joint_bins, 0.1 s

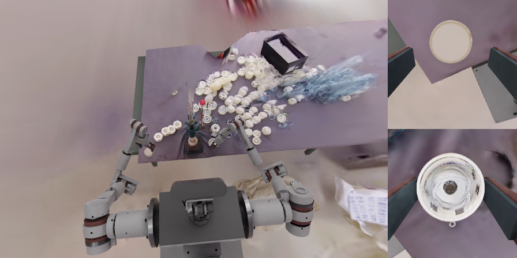R joints 136 -80 -116 -83 37 104 -25, 518 -144 14, 18 26 -95, 82 -57 0, 65. L joints -117 -85 120 -108 -23 128 -16, 485 297 73, -2 -1 -100, -42 -91 2, 77. Camera -90 12 1296, 50 -2 -87, -8 -100 -2

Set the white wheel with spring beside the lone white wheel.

126 129 133 116 132 131 131 79 126 126 115 132 115 130 131 255
